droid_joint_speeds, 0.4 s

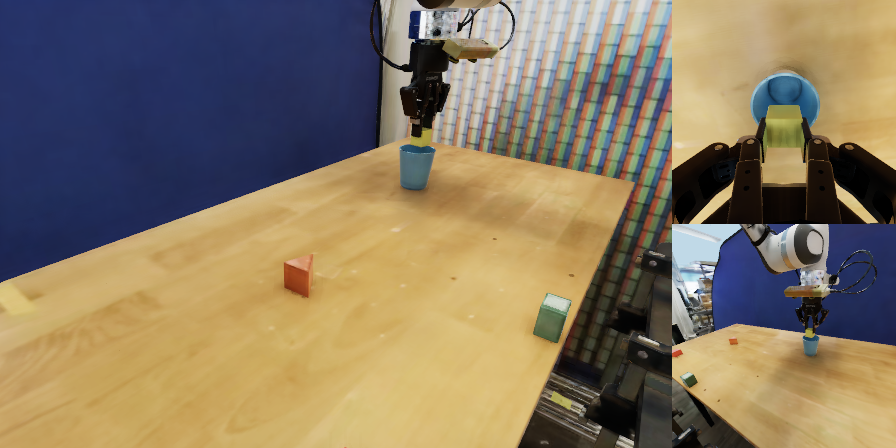R joints -22 36 4 -95 -3 130 -10, 648 -215 124, -1 0 -100, -13 -99 0, 31. Camera 243 590 323, 55 -72 -43, -78 -62 3

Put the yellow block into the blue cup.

[0.00, 0.04, 0.00, 0.00, 0.00, 0.04, 0.00, 1.00]
